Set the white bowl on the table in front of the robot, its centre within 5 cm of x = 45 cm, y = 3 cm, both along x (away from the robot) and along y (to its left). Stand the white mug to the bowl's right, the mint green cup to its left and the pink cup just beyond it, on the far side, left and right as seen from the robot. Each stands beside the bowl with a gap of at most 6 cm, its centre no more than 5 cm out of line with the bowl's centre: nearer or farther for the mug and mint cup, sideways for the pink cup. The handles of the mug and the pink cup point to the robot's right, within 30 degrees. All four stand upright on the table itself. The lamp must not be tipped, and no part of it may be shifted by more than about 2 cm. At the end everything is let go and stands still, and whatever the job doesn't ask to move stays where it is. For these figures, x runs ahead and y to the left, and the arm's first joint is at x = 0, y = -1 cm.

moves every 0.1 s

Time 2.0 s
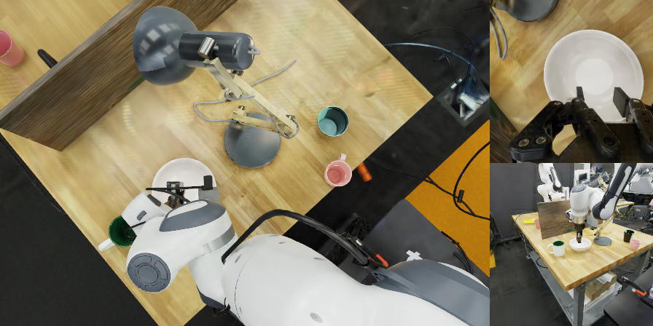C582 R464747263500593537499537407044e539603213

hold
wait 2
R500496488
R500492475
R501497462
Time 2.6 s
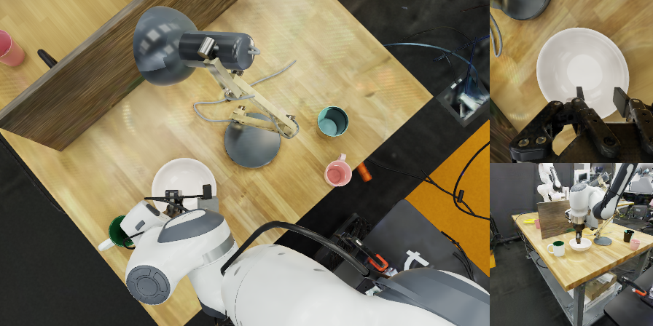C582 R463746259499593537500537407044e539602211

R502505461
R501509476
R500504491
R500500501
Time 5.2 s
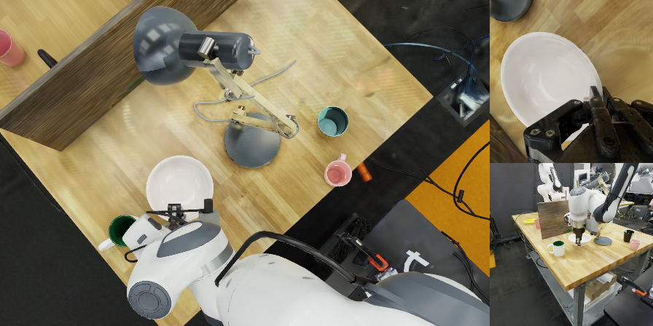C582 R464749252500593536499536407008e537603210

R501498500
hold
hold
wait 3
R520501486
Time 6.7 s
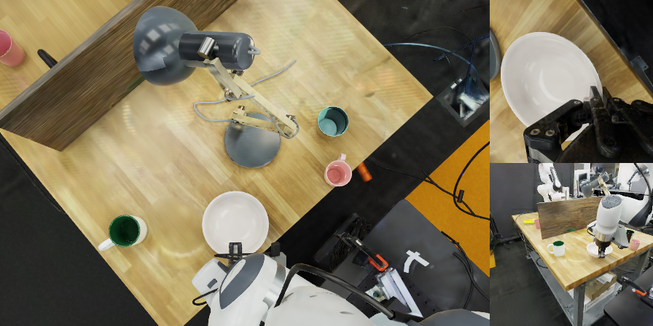C582 R496757231500593536499536407008e544595203

R498510500
R498502500500499501532
R499501500501499500532
R500502500500500500531
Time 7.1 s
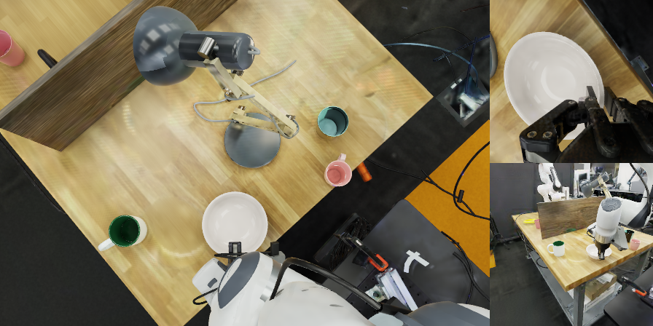C582 R496758231500593537500537407018e543597204

R500502499500501500521
R500502500500500500512
hold
hold
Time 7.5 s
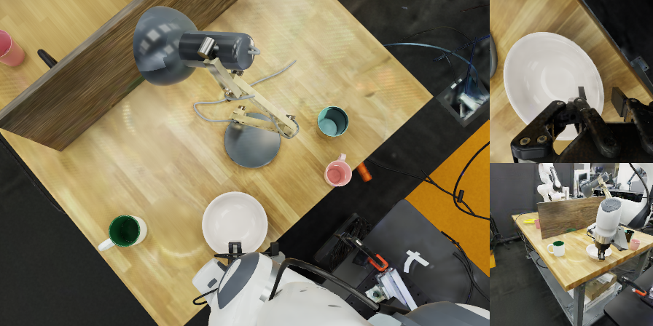C582 R496759231500593537500537407039e543596204

hold
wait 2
R500480491499500501500
R500459483
R518445487497498502513
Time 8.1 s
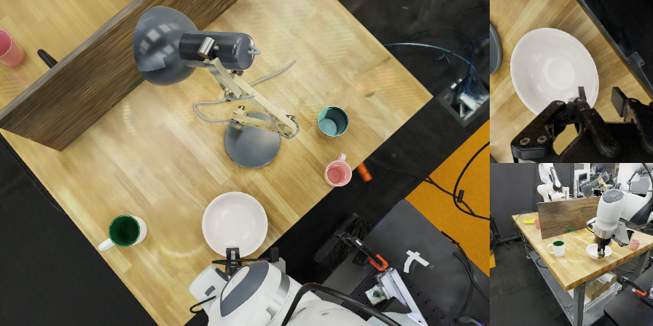C582 R495748228498593536500536407041e551591198

R536450496495496502513
R553472514493495503521
R556487524494495503511
R558500528493496503520
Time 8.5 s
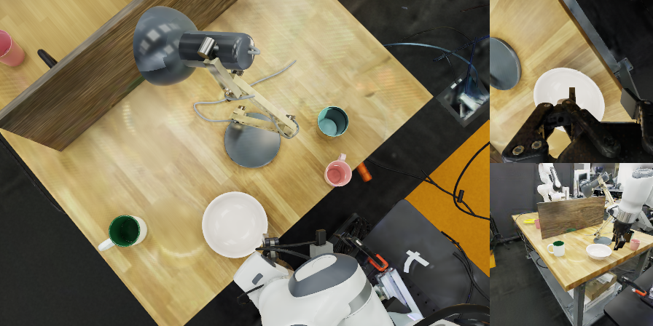C582 R516738234492596527505528404062e573584189

R555500531494495504511
R553499534495495504521
R552500535494495504512
R545502541497496503515
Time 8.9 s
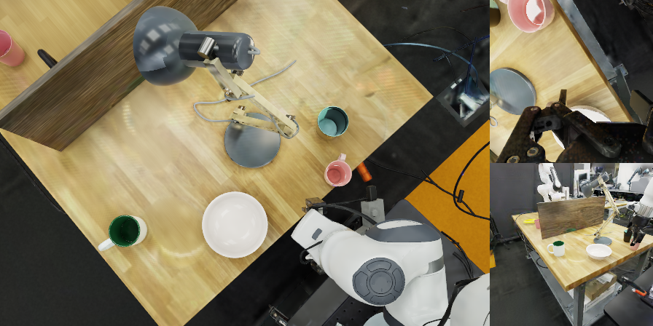C582 R538738249485597520509522403083e580584195

R525500526495497501506
R524499531493496501500e553504501
R522498542490494502500e568508504
R537499566487494502500e586513513
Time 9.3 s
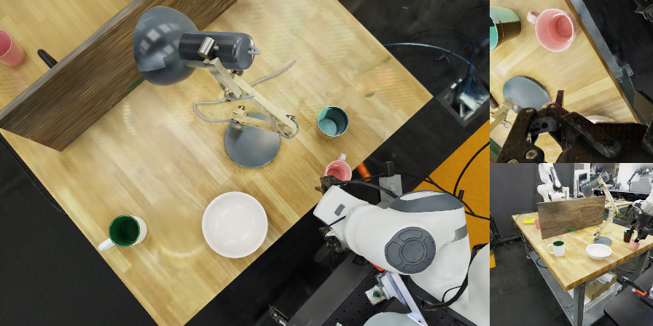C582 R542737259479596520512523403088e579587205

R539502579484492501500e598518516
R546505593483492499500e615523515
R553505606482493498500e632528513
R551504618483494498500e643533508
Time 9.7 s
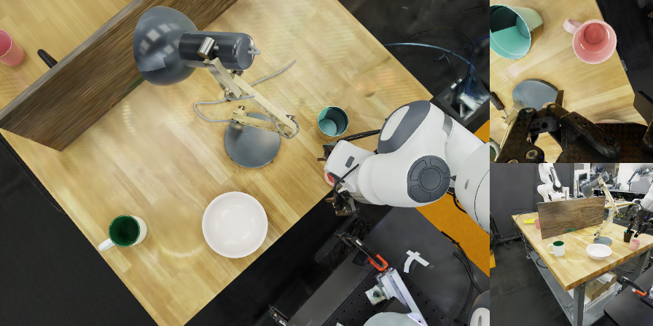C582 R547738277475596509520514403088e579596224

R542501621485495499500e646534499
R531500609484494500500e645531488
R524498589486495500500e639519473
R529496600486495500500e642523477
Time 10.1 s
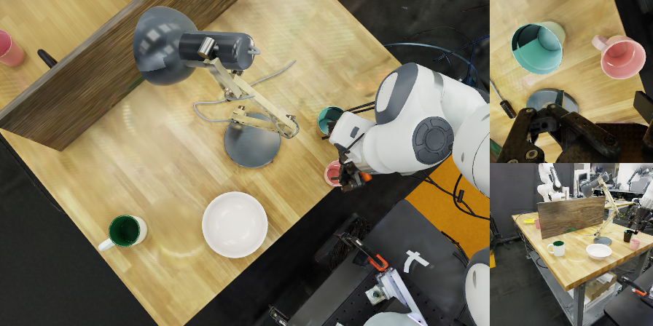C582 R549738285475597507521513403088e581601232

R532499604484494501500e644529483
R531502602484494500500e643530485
R529500601484494500500e642528483
R529498602485494500500e642527481
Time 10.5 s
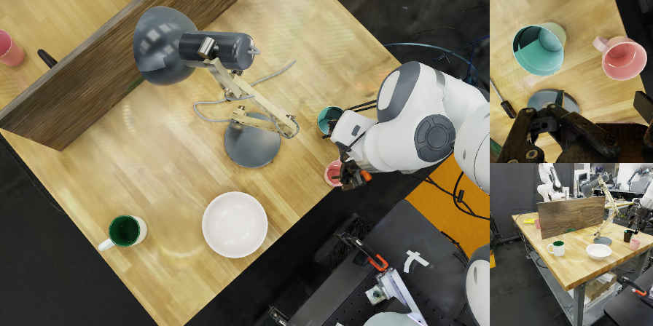C582 R549738286474596507521512403088e581601232

R531499602485495500500e642527481
R531499601484495500500e642527481
R531499601484495500500e642527481
R531499601485495500500e642527481
R531499601485494500500e642527482
R531500601485494500500e642527482
R531500601485494500500e642527482
R531500601485494500500e642527482
R531500602485494500500e642527482
R500500500500500500500
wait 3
R499500501e500499499
R496499502503502501500e501497496
R492498505506504502500e502493491
R492497506508506503500e504490486
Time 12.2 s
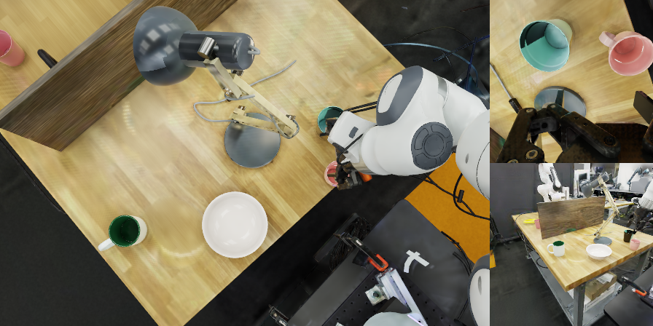C582 R547737287474596511518516403088e581600230

R496497507509507502500e505489485
R502498509510508500500e505488483
R508499508509509497500e504488481
R515500505507510495500e503489482
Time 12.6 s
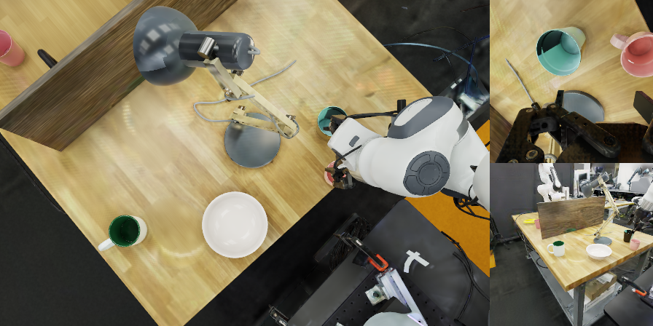C582 R548736291478593529505530405088e583595223

R518500504505509494500e502490483
R519501501504508494500e502492485
R517503497502507494500e502494488
R512502498501504496500e502497493
